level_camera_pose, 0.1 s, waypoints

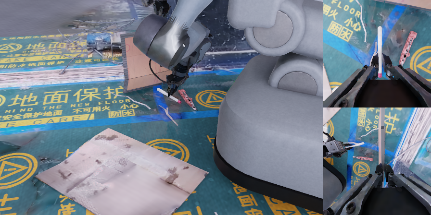R -2 396 1310, -1 100 0, -45 0 89, 7. L 34 600 1118, -26 91 31, 78 0 63, 10. Camera 674, 0 51 86, 100 0 0
R499599578499600500455500589007 L508650529474591531578500563010

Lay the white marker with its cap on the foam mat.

R499599577499600500455500589000 L506649522476591533580499560000
